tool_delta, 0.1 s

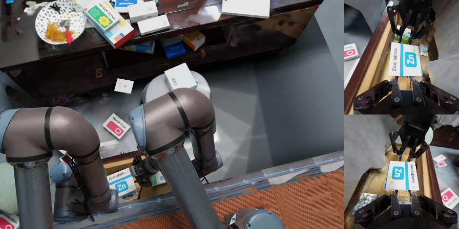R -160 1503 214, -48 86 -17, -39 -4 92, 33. L -278 1499 166, 37 93 -8, 39 -23 -89, 32. Camera 1695, 0 95 32, 100 0 0

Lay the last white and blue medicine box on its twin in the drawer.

R499501506500500500499 L497498504500500500499
